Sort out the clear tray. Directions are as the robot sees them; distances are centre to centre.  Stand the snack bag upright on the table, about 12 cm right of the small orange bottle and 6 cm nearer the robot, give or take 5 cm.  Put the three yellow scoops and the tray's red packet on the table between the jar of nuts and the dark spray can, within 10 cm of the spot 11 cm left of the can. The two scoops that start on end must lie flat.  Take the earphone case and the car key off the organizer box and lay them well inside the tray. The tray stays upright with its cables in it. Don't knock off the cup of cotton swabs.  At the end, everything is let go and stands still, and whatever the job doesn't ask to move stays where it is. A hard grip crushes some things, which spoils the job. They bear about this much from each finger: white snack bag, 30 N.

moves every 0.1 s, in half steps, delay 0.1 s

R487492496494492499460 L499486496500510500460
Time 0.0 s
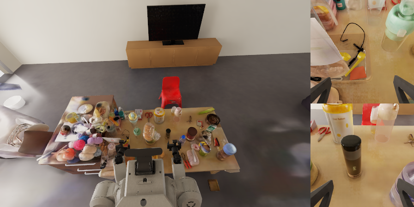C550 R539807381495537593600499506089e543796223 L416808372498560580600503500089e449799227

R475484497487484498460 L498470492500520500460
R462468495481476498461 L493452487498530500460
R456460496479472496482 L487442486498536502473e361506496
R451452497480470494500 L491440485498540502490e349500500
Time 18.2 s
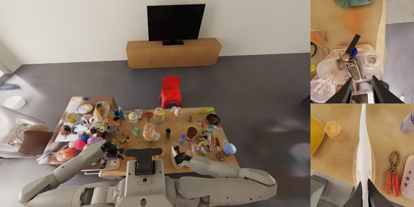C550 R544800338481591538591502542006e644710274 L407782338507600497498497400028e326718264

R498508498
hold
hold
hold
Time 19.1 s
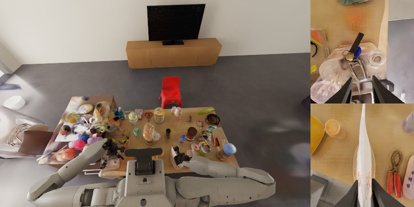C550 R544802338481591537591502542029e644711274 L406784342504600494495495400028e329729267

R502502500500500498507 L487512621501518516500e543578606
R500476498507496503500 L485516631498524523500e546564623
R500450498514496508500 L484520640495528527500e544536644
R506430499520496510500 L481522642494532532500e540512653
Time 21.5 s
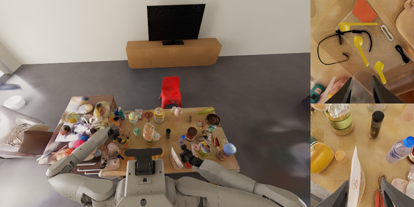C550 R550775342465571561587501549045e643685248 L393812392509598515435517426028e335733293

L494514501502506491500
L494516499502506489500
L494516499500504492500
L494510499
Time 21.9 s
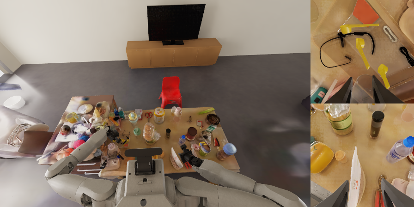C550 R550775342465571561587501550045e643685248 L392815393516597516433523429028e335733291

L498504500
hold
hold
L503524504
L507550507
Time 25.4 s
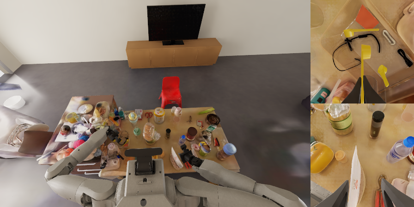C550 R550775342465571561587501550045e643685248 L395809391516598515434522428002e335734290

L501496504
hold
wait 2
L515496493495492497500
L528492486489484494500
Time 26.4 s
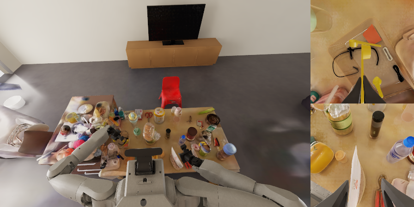C550 R550775342465571561587501550045e643685248 L404806388522597507451517414002e336735293

L559492470482472483500
L561496466482470483500
L565498465484470483500
L565500467486470482500
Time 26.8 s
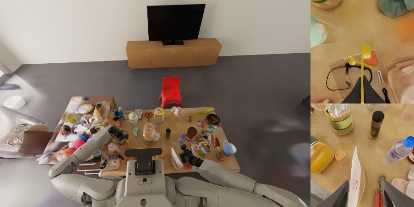C550 R550775342465571561587501550045e643685248 L416803383533594501474510404002e337738294

L570500464488470482500e507530482
L569502464491470483500e508534478
L572508460493470483500
L575514455491470483500
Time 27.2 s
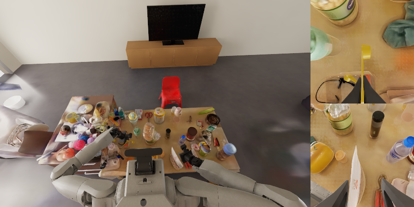C550 R550775342465571561587501550045e643685248 L429801379544590506498507400002e338742291

L572512460493472487500
L571508466495472487500
L573508468497472486500
L575514465495474487500
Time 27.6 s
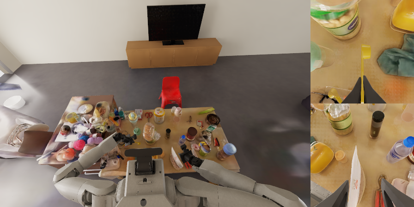C550 R550775342465571561587501550045e643685248 L444801374551584516524504403002e342751287

L576518463496476489500
L581516466498474488500
L582514470500474488500
L582518470500476488500
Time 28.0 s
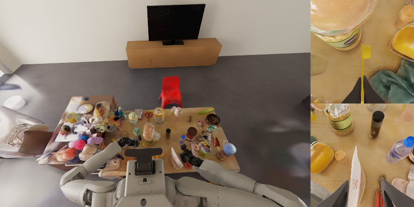C550 R550775342465571561587501550045e643685248 L456803371552581526541503409002e348762283

L582522472498476490500e544550496
L583520476498474490500e532530516
L577512487501474494500
L571502509509470496500
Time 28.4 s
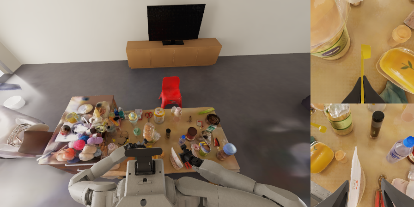C550 R550775342465571561587501550045e643685248 L471808367549578538560500420002e359775281

L587510496505474493500
L592522480500476492500e584568494
L585526486501474494500e590566489
L576522502503472495500
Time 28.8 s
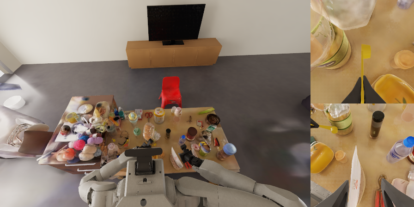C550 R550775342465571561587501550045e643685248 L485810367544575549573502432002e371785281

L574524506504474497500
L578530503502474498500
L577534510502472498500e604546492
L580538511502472498500e605538494
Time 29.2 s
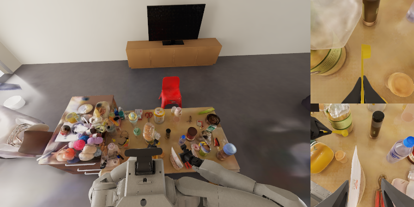C550 R550775342465571561587501550045e643685248 L497815370533573560585504448002e391796278

L573540519502476498500
L558534536506474499500
L546540540504476501500
L535546544503476506500e608520477
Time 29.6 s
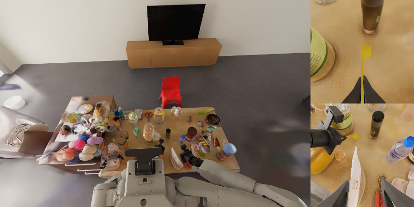C550 R550775342465571561587501550045e643685248 L510822375522571567593504465002e410802277

L524542550505474505500e613516472
L519544555503470506500e615512474
L520542553501476504500
L515532556502478502500
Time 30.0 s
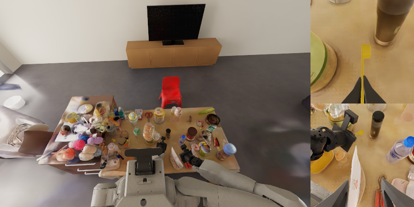C550 R550775342465571561587501550045e643685248 L512830386506570572598510483002e429804275

L501518569506480501500e580494505
L491510579506484499500e578492505
L504508540502490498500
L523512522501498494500
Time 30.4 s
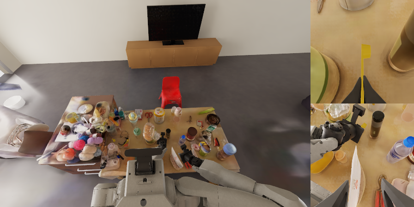C550 R550775342465571561587501550045e643685248 L510833401495567574599511496002e443803278

L514512530503498493500
L497512539503498495500
L491502536506496497500
L499504527505498495500e520496500
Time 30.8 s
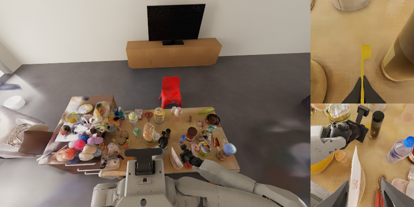C550 R550775342465571561587501550045e643685248 L513835407497566575600506498002e447802281

L501510518e523498494
L503514507499500496500
L509512506
L502510512502500498500
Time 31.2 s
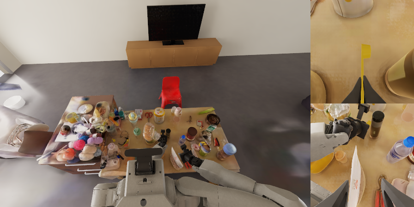C550 R550775342465571561587501550045e643685248 L513837410499565576600504498002e448802282

L498510513504500497500
L503504514
L500504510e506498501
L499504506
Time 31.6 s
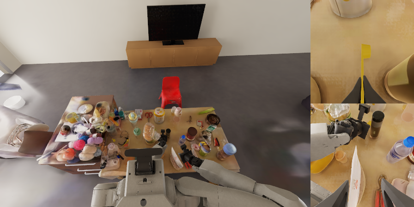C550 R550775342465571561587501550045e643685248 L513838412500564577600503498002e449802283

hold
L504502497
L504502497
L504504497
L502504498
hold
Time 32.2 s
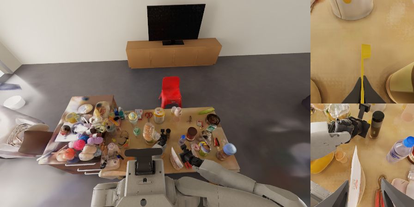C550 R550775342465571561587501550045e643685248 L513838413500564577600503498002e449801283

hold
hold
L500500498500500498518
L500500498500500498518
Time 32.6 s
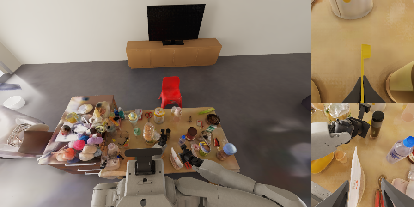C550 R550775342465571561587501550045e643685248 L513838413500564577600503498007e449801283

L498500500500500500513
hold
hold
hold
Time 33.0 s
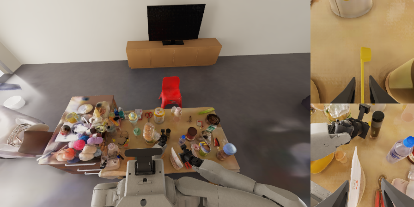C550 R550775342465571561587501550045e643685248 L513839413500564577600502498020e449802282

hold
L505486485502510500500
L510474468504520501500
L514472448506528501500
L516484436505530503500
L513492430503528504500
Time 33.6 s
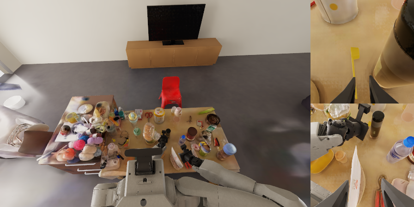C550 R550775342465571561587501550045e643685248 L517833406513561578598502483020e442803280

L511490431502524502500
L505484432502518500500
L499484429500514500500
L486482429498512500500
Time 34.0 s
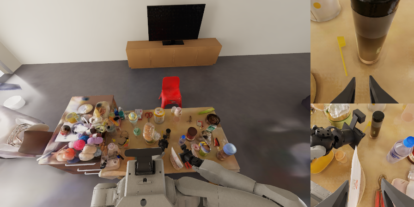C550 R550775342465571561587501550045e643685248 L520829392525560576595502468020e431805273

L477480431498512500500
L460476442498512500500
L451476448496510501500
L443476456496510501500
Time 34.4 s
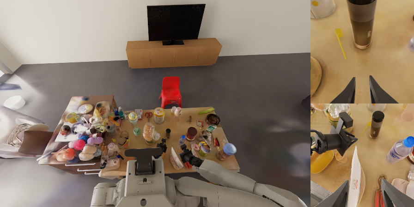C550 R550775342465571561587501550045e643685248 L516824380531561573591502460020e420805266

L439474461496510501500
L433476468494510503500
L432476474495510505500e411480503
L431476479493512505500e407474516
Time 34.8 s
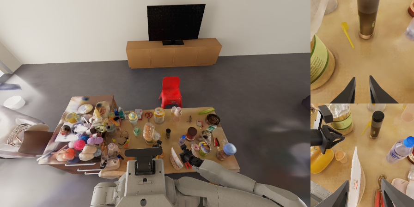C550 R550775342465571561587501550045e643685248 L503819372537564568588500452020e404802263

L428476485491514508500
L422474497493512507511
L424476498491512508511
L426482496488514511506e406454542
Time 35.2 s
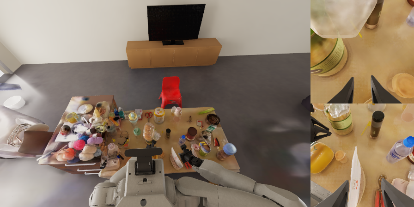C550 R550775342465571561587501550045e643685248 L490814369540570559583499444029e388796266

L423482503488512511500e385434569
L417478512490514512500e372412586
L406476520491514516500e372398588
L403478523491516516500e375386583
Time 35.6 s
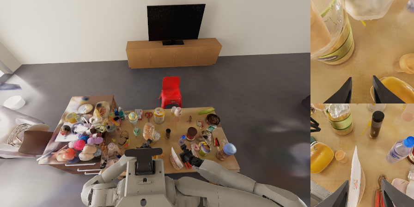C550 R550775342465571561587501550045e643685248 L480813368542576550578498438029e373787275

L399476526491516516500e383378578
L396476530491516516500e393374567
L394476533491518516500e403374557
L393478535491518516500e411374548
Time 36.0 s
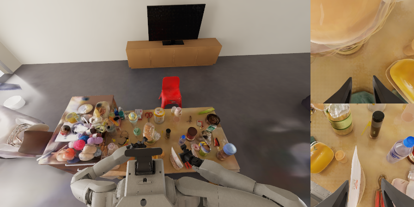C550 R550775342465571561587501550045e643685248 L466810370541582540571499429029e355768286

L389478538491520516500e420376540
L386480542493520516500e429378534
L384478545495522515500e436382529
L385478547495522517500e445388523
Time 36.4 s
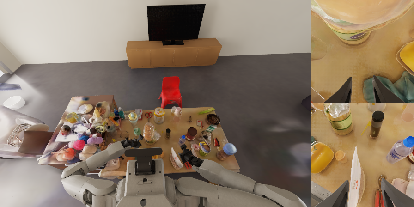C550 R550775342465571561587501550045e643685248 L455808373540586531563498423029e345754292

L383478547495524517500e453396519
L383478549495524517500e460404516
L381480549495522517500e466412513
L381482549498520519500e472422512
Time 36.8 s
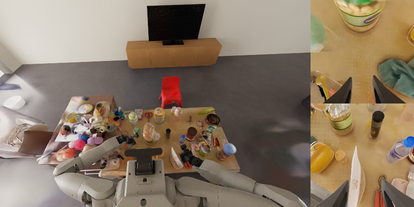C550 R550775342465571561587501550045e643685248 L441807377538590522553499415029e339741295

L385484549498518519500e477432508
L389486546498514521500e483444507
L397488544498510521500e487456507
L410492542499504518500
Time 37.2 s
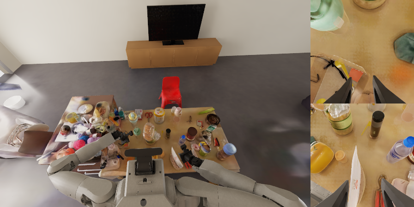C550 R550775342465571561587501550045e643685248 L422807383529595515542502409029e336731296

L425496533499502516500
L429506522498502519500
L428510518498502521500
L428510520498502523500
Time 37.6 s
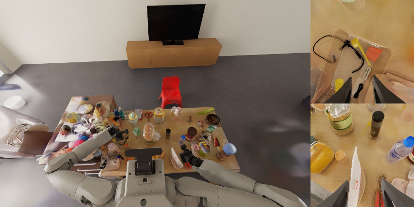C550 R550775342465571561587501550045e643685248 L407807388517598513539505408029e334726297

L427510522499502525500
L429512524501502526500
L435516521501500526500
L463510511499500515500
